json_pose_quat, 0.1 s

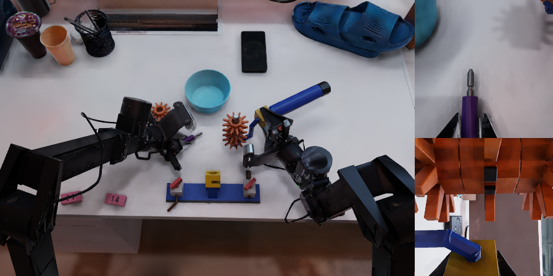R 465 -91 92, 85 53 -1, 1 1 100, 34. L 434 98 11, 36 -60 -71, -86 -52 0, 15. Camera 17 -3 843, 46 5 -89, 5 -100 -3
{"right": {"position": [0.465, -0.091, 0.092], "rotation": [0.344, 0.343, 0.623, 0.613], "gripper": 0.034}, "left": {"position": [0.434, 0.098, 0.011], "rotation": [0.188, 0.806, -0.455, 0.329], "gripper": 0.015}}

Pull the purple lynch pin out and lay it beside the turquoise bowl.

{"right": {"gripper": 0.023}, "left": {"rotation": [0.183, 0.809, -0.453, 0.328], "gripper": 0.030}}
